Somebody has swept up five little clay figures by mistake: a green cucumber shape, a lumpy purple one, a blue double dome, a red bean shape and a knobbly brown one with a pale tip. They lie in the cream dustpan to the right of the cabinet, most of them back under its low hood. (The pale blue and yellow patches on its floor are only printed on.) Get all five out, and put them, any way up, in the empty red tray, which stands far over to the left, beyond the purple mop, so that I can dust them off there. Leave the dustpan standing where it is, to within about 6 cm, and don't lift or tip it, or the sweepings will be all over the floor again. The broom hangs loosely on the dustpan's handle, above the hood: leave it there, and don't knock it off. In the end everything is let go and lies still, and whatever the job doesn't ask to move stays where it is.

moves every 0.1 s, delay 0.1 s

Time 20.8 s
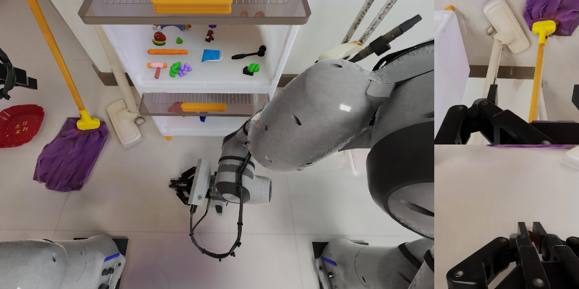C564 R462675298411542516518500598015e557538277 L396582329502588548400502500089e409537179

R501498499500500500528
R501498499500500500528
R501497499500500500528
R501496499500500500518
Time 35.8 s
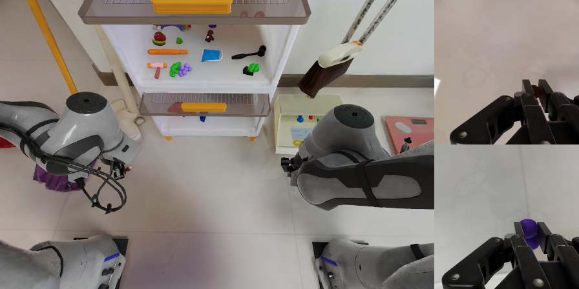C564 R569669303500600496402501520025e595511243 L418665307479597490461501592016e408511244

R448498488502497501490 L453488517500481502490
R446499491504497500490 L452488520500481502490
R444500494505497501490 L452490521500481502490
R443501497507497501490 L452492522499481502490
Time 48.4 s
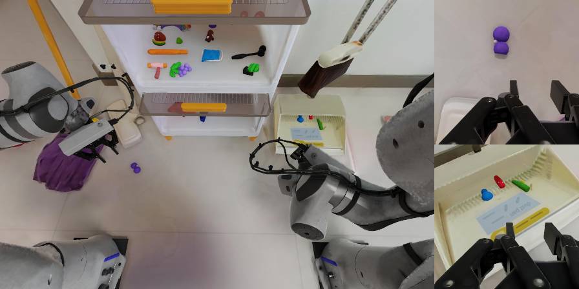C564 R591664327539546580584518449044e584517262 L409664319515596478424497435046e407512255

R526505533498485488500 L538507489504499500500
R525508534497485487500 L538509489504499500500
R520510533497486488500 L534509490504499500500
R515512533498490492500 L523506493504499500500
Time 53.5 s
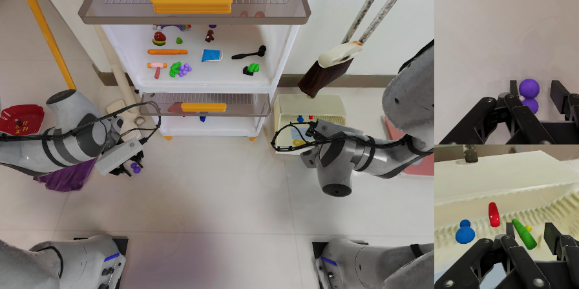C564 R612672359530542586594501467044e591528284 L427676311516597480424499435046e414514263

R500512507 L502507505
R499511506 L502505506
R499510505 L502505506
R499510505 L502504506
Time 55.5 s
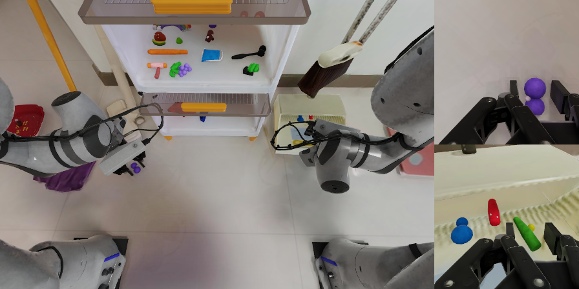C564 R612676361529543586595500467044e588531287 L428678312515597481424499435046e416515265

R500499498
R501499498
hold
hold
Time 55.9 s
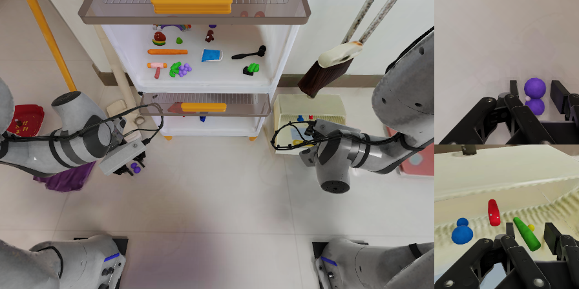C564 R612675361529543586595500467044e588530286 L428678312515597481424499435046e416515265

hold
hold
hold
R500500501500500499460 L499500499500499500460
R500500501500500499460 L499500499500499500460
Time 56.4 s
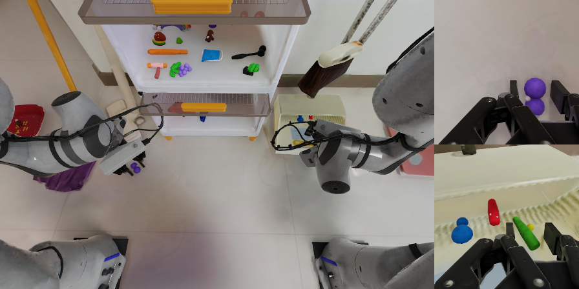C564 R612675360529543586595500467042e588530286 L428678312515597481424499435044e416515265

R500500501500500499460 L499501498500500500460
R500500501500500499470 L499502496499500500469
R500500501500500499480 L499502496499500500476
R500500501500500499483 L499502496499500500476
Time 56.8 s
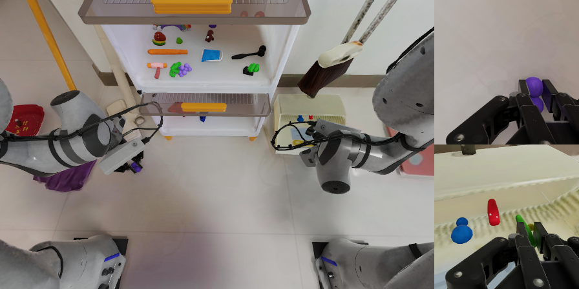C564 R612675360529543586595500467017e588530286 L428677313515597482425500434024e416515265

R500500501500500499483 L499502496499500500476
R500500501500500499483 L499502496
L499502496
L499502496
L499502496
L499502496
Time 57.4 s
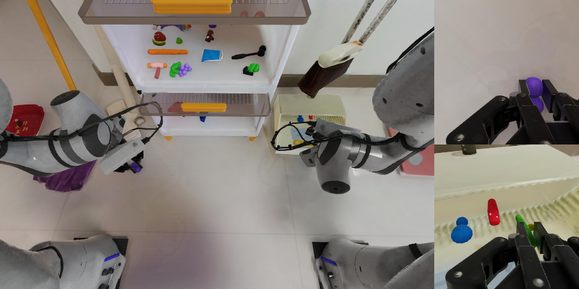C564 R612675360529543586595500468017e588530286 L428677313515597482425500434024e416515265

L499502496
L499502496
L499502496
L499502496
L499502496
L499502496
L499502496
L499502496
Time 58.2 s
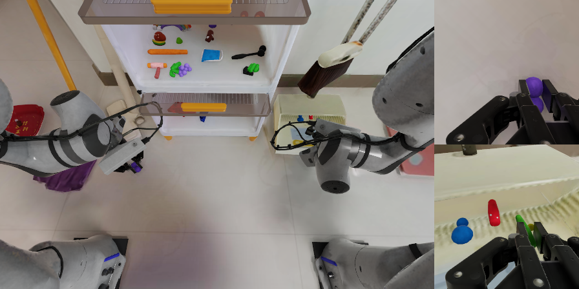C564 R612675361530542586595500467017e588530286 L428677313515597482425500434024e415515265

R496495487 L496488497
R492488474 L493475498
R491486471 L492471499
R486480463 L490463502
R482476459 L488459504
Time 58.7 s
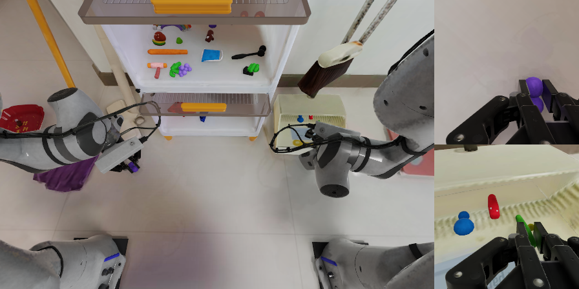C564 R611674356530543585594499467017e588528284 L426675313514597480424498435024e414514263

R478474455 L486458504
R472475454 L480462505
R469477455 L476468506
R467478457 L472473507
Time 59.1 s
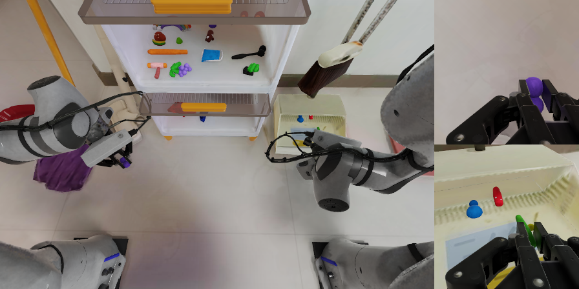C564 R605670345531544584594499466017e587523276 L420667315515597480424498435024e409512255

R464482460 L470479508
R462485464501499501490 L468483510
R460487467 L467486512
R459489470 L466487513
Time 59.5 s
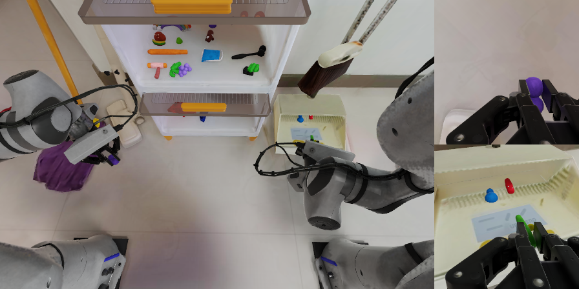C564 R594667335531544584594499466017e584520268 L411664316515597481426499433024e406512251

R458491472500498500490 L466489514
R458492473 L465490514
R457493475 L464492515
R455493478500498501490 L463493515
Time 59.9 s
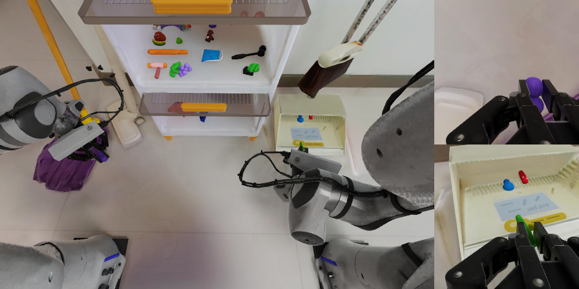C564 R582665326531544584594499466017e580518262 L401662318516597482426500433024e404512252

R453494481 L463494515499503500490
R451495484500497501490 L462494515499503500490
R450496486500496501490 L462494515499503501490
R450497487500495501490 L462493514
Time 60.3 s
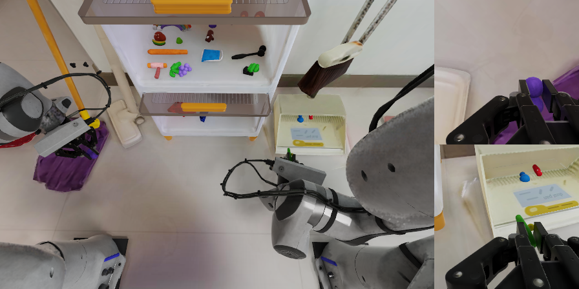C564 R568664320529545584595500467017e576518257 L391662321517597483426501433024e403513255

R450499488500493500490 L462493514
R450501489500492500490 L462493514
R450502489500491500490 L461493514
R449504491501490499490 L461493515
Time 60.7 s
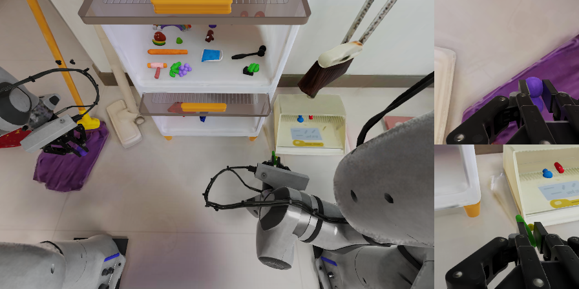C564 R554662317523545586597501474017e574518255 L381662324516597483426500433024e402514259

R448505492501490499490 L461493515
R448506493501490499490 L462493515
R448506495501491499490 L462493515
R447506497501490499490 L463493515
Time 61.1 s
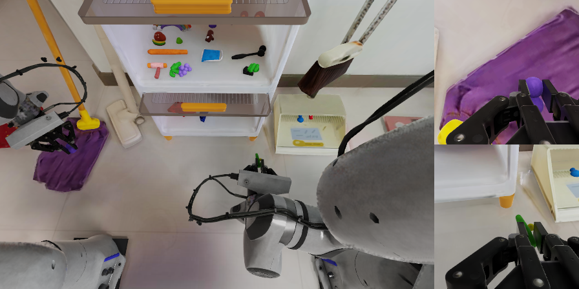C564 R539662315514545588599501484017e570519254 L370662327515597482425499433024e400515264

R447507498501490499490 L464493516
R446507499501490499490 L464494516
R445507499502489500490 L464494517
R444508500502489500490 L464494517
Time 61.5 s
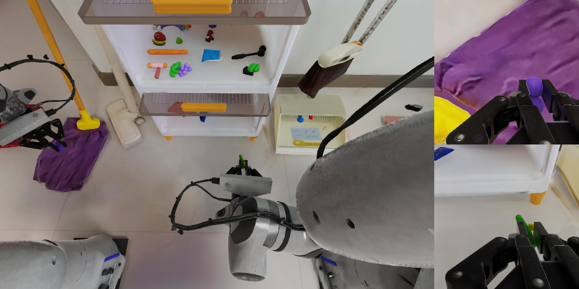C564 R525662314507546589600500492017e567521255 L360662329514597482425499434024e399517269

R444508499502489500490 L464493517
R443509499502489500490 L464493517
R443509499502488500490 L464493517
R443509499502488499490 L464493517
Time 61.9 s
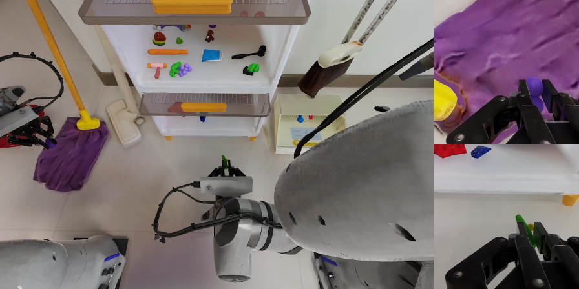C564 R510662314498545589600501502017e563524257 L349662332514597482425499434024e397520274

R444509499502488499490 L464493517
R444509499501489500490 L464493517
R443510498501489500490 L463493517
R442510497501489500490 L463493517
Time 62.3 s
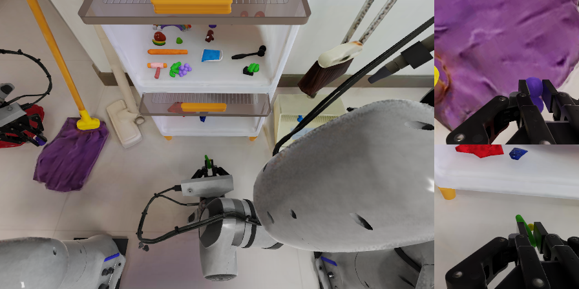C564 R495661314489544589599500512017e558527259 L339662335514597482425499434024e394523280

R442512497500488500490 L463493517
R442513496500488500490 L463492517
R442513496500488500490 L464492518
R442514496499488500490 L464492518
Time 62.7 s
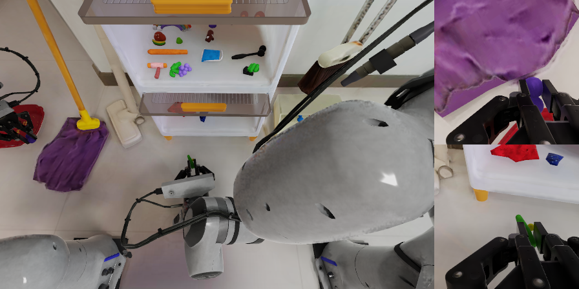C564 R480661314480542588598500522017e554531261 L329662337514597482425499434024e390527284

R441514495499488500490 L464492518
R441514496499488499490 L464493518
R442514496500488499490 L464493518
R441515495500488499490 L464496519
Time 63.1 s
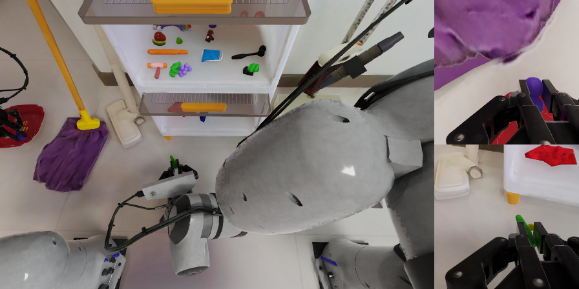C564 R465661314472542586595500531017e551535263 L318662340514597482425498434024e386532289

R441516495499488500490 L465498519
R441516495499488500490 L466501520
R441518496500488500490 L469508519
R442520496500488499490 L473513519
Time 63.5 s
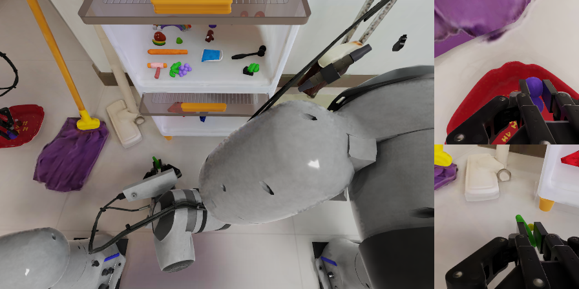C564 R450661314464542583592500540017e547540265 L308663342514597481425498434024e381538293

R445522495500488499490 L477516517
R457521495500490499490 L483511516
R466526496500493499490 L489510514
R473530497500495499490 L493507514
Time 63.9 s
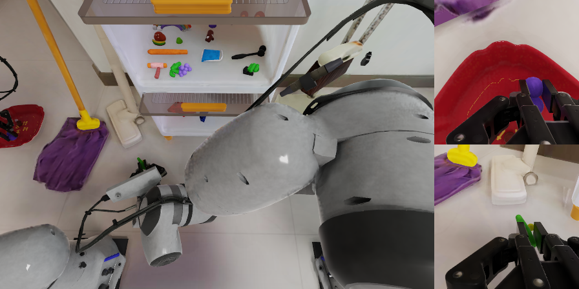C564 R437663314457542580588500547017e543546267 L301670344514597481425498434024e376545297

R476531496500495500490 L495505513
R478530496500496500490 L496503512
R480528496500496500490 L496502512
R482525496500496500490 L497500512
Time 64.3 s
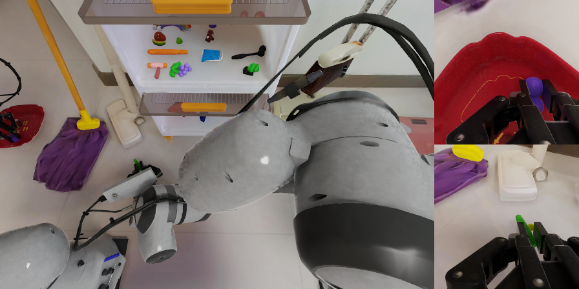C564 R433667314456542580588500548017e540551269 L300675345515597480425498434024e375549299

R484522495500496500490 L497499512
R485521495500496499490e486518493 L497498512
R485521495500496499490e486517492 L497498511
R486520495500496499490 L497499511
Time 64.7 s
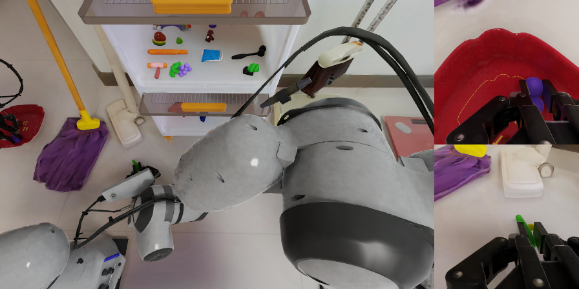C564 R430670315456542579587500548017e538555269 L300677345515597480425498434024e374550299

R488518494500497500490 L497499511
R491517494500497500490 L497499511
R493515494 L498498511
R494514495 L498498510
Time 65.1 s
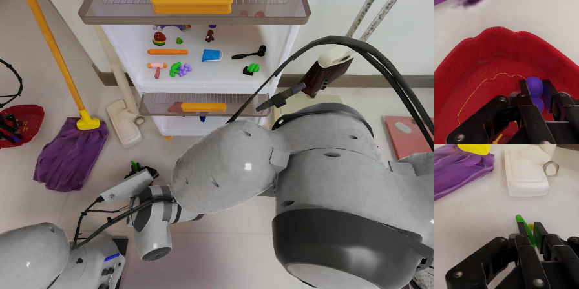C564 R428672315455542579587500549017e536556268 L299677345515597480425498434024e373551299

R494513495 L498498510
R494513494 L499499509
R495511494 L500498507
R496508496 L501498504
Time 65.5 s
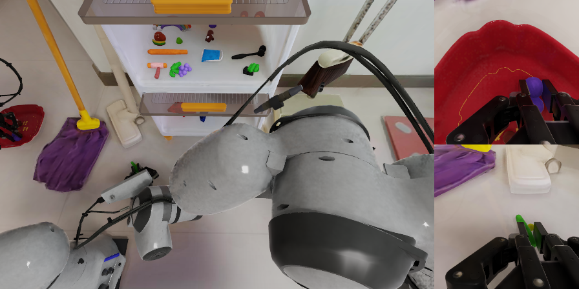C564 R428674314455542578587500550017e535557268 L299677347515597481424499434024e373551300

R497504498 L501498501
L502498499
L502498499
L502498499
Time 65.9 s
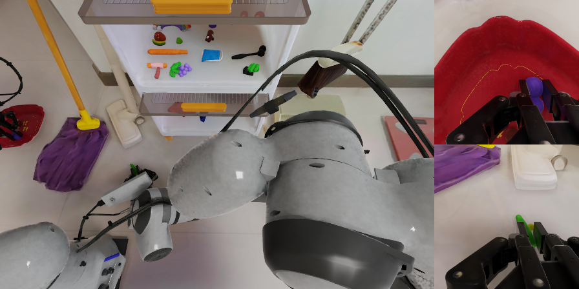C564 R426675313454542578586499551017e534559267 L298677348515597481424499435024e373552300

L502498499
L501498499
L501498499
L501498499
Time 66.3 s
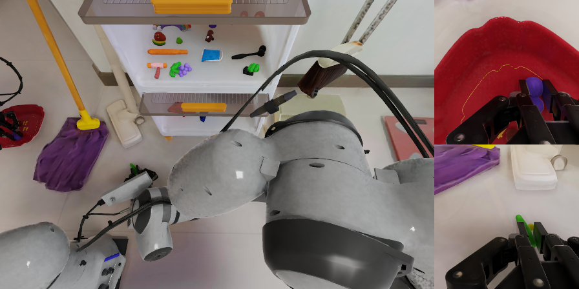C564 R426675313453542578586500551017e534559267 L299677348515597481424499435024e373552300

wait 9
R502499500500500499523 L500498499500500500514
R502499500500500499523 L500498499500500500513
R502498500500500499523 L500498499500500500513
R502497500500500499514 L500498499500500500505
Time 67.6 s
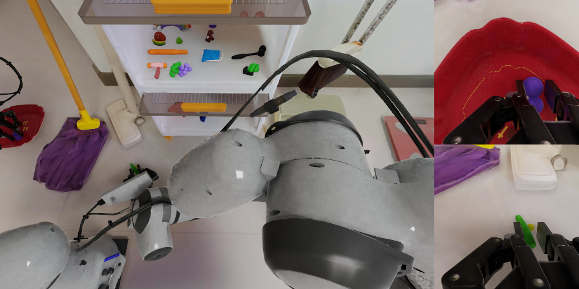C564 R426675313453542578586500551031e534559267 L299676348515597481424499435034e373552300

R501497499500500499505 L501484499
R501497499 L501469498
R501497499 L501470498
R514480494 L509465495499501501507
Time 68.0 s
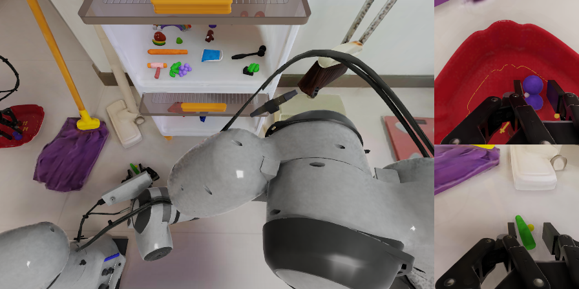C564 R426675313453542578586501551040e535558267 L299672349516597482425501434037e373550299

R526463489500501499500 L517464491499501501507
R540462490500504499500 L527473488498500501505
R551468494500507499500 L534481486
R557477497500510500500 L538489484497499502500
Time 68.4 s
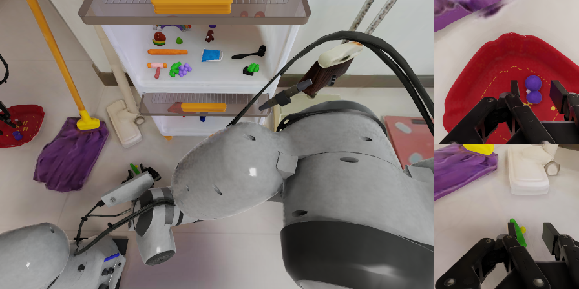C564 R431669311454543578586500551040e538552266 L303662348517597483424503435044e376543295

R560487500500511500500 L538495483497499503500
R560491501500512501500 L537499484498498504500
R559493502501511501500 L535501485499498504500
R558492503501511501500 L534501485499498504500
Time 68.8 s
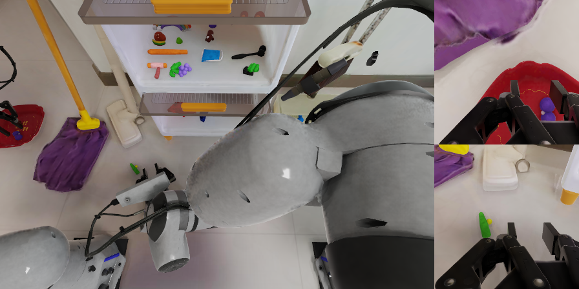C564 R446666311461545580590500544040e543543264 L314660345519596482424503435044e382536292

R558491503501512501500 L533500485499498505500
R557490503501512501500 L532500486499498505500
R556489503501512501500 L532499487500498505500
R555489503501511501500 L532499487500498505500
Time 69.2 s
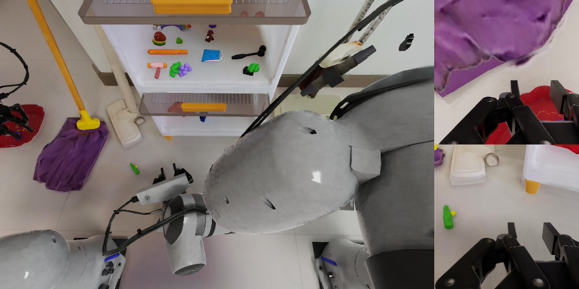C564 R462667311468546583593500535040e548537263 L325661342519596481424503435044e386531288

R555489503501511501500 L531499487500498505500
R555489503502511501500 L531499487500498505500
R555489503502511501500 L531499487500498505500
R554489503502511502500 L531499487500498505500
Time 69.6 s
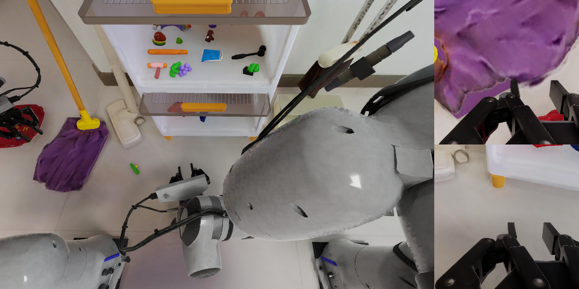C564 R478666312476547585596500527040e552533261 L335661339519596481424502435044e391527284

R553489503502511502500 L531499488500498505500
R553488503502511502500 L531499488501498504500
R552488504502511501500 L530499489501498504500
R552488504502511501500 L530498489501498504500
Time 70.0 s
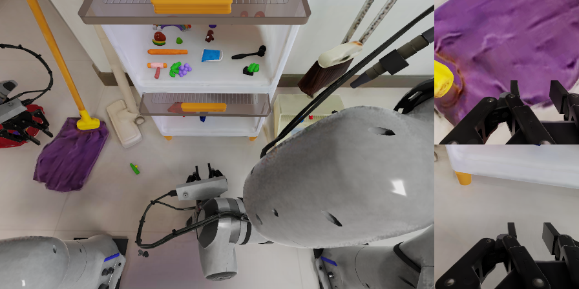C564 R493666312484547587598500518040e556529259 L345661336519596480424502435044e394523279

R552488504502511501500 L530498490501498505500
R552488504502511502500 L531498491501498505500
R552488505502511502500 L532499491501497505500
R552487505502511502500 L532499492501497504500
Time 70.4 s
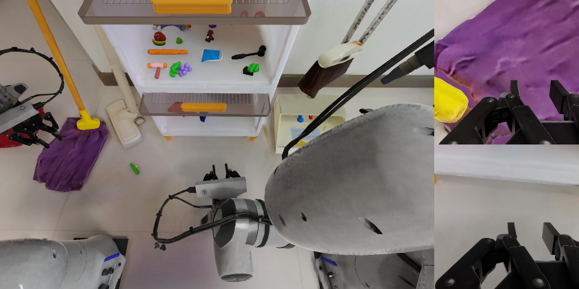C564 R508666312492548587600499509040e561525258 L355661333519596480424501435044e397520274

R552487506502511501500 L531499492502498504500
R551487506502511501500 L531499492502498504500
R551488506502511501500 L531499493502498504500
R550489506502511501500 L532498493502498504500
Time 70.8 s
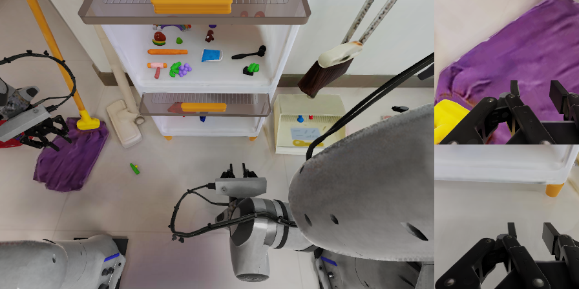C564 R523665312500549587600499500040e566522256 L365661330519596480425501434044e399517269

R550490508502511502500 L532498493502498504500
R550490510502511502500 L532499494502497504500
R550490511501512502500 L531499494502497504500
R549491513501512501500 L531499494502497504500
